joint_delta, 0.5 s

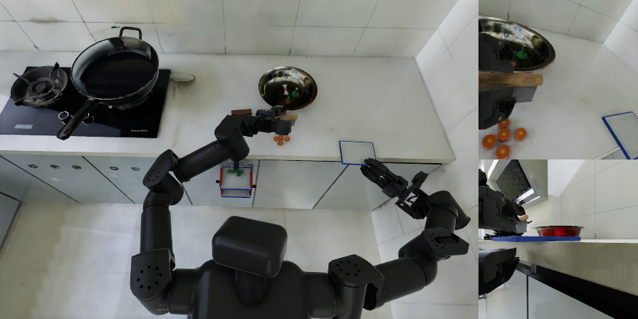R joints -49 -68 57 -35 -116 69 66, 485 -476 3, 72 69 0, 0 0 -100, 25. L joints -79 15 -68 -87 2 41 -38, 641 -135 98, 57 -61 -56, -70 0 -71, 20. Camera -13 26 961, 47 1 -88, 3 -100 0

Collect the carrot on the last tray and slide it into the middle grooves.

R511495493489479495485475 L500500500500500500500486
